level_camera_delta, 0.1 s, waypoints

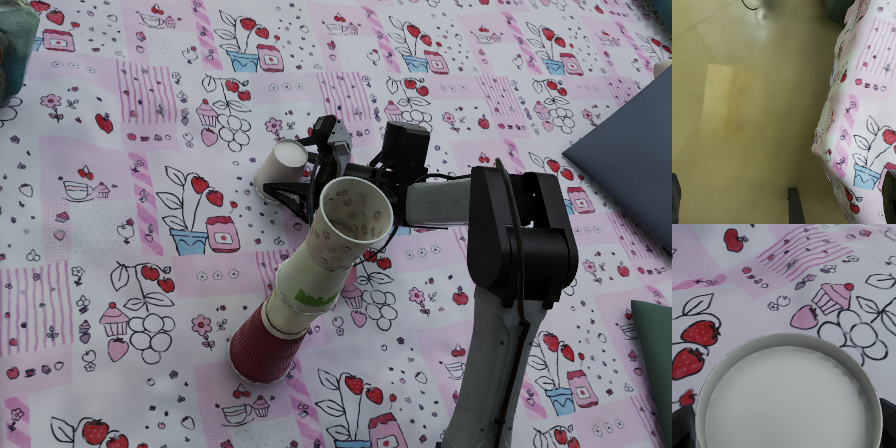R 193 797 640, -90 34 28, 30 0 96, 87. L -169 525 122, -25 89 39, 83 0 56, 98. Camera 846, 27 79 55, 94 -33 0

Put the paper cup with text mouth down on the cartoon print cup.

R502504501500502498499 L500500500500500500500
